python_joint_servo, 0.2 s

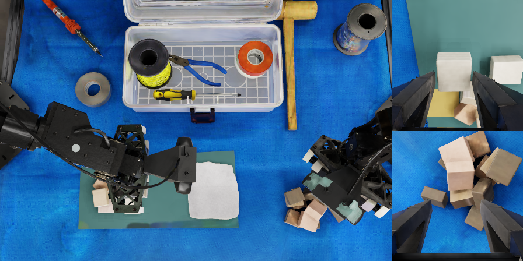R joints 14 -19 52 31 48 -52, -134 -238 95, -42 12 -90, 65 73 -21, 43. L joints -15 7 26 -1 54 -16, -96 123 61, -2 -4 -100, -100 -1 2, 29. Camera -159 6 785, 20 1 -98, 1 -100 -1
right.servo_j([0.242, -0.327, 0.901, 0.546, 0.844, -0.904])
right.gripper.move(0.043)
left.servo_j([-0.269, 0.129, 0.452, -0.014, 0.945, -0.280])
left.gripper.move(0.029)

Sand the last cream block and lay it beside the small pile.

right.servo_j([0.253, -0.310, 0.902, 0.563, 0.819, -0.912])
left.servo_j([-0.277, 0.167, 0.414, -0.017, 1.021, -0.312])
left.gripper.move(0.000)
